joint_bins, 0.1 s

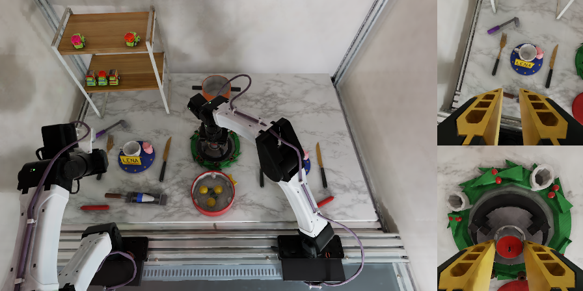R joints 42 135 113 -61 8 51, 378 -6 42, 16 -3 -99, -19 -98 0, 37. L joints 11 49 51 -59 -1 0, 220 342 200, 54 10 -83, 18 -98 0, 21. Camera -109 -6 850, 50 -1 -86, -1 -100 1

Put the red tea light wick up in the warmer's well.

128 128 128 128 128 128 86 128 128 128 128 128 128 62
